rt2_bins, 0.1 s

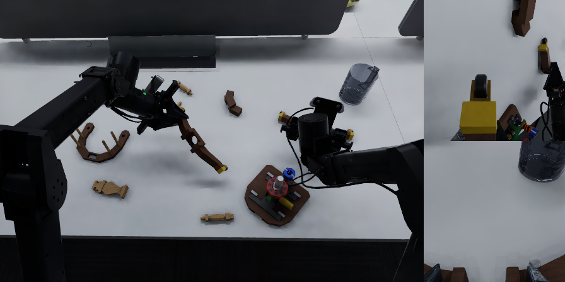R 473 -263 41, 80 -31 -51, -36 -93 -1, 65. L 471 93 93, 12 -72 -68, 25 -64 72, 18. Camera 4 4 707, 54 2 -84, -1 -100 -3

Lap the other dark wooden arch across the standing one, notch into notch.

0 128 128 128 128 128 128 64 128 128 128 128 128 128 255
